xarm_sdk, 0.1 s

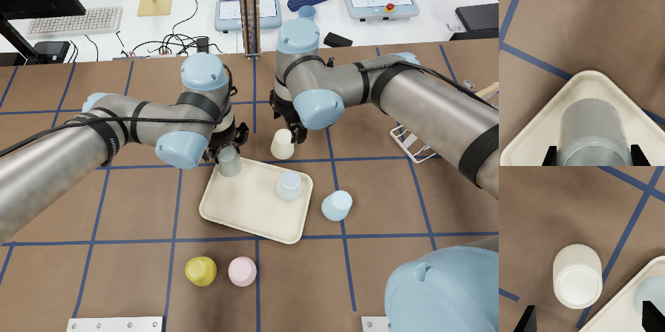R 592 -98 133, 0 0 -100, -89 -45 0, 88. L 521 69 132, 0 0 -100, 45 -89 0, 61. Camera 181 -22 795, 42 4 -91, -2 -100 -5
right.set_servo_cartesian([592.5, -97.7, 133.4, 179.8, 0.0, -63.0])
right.set_gripper_position(850)
left.set_servo_cartesian([520.5, 69.3, 131.8, -179.9, 0.2, 27.0])
left.set_gripper_position(586)

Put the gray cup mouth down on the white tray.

right.set_servo_cartesian([596.9, -97.6, 131.5, 180.0, 0.0, -63.0])
right.set_gripper_position(846)
left.set_servo_cartesian([517.0, 67.4, 130.8, -180.0, 0.2, 27.0])
left.set_gripper_position(201)
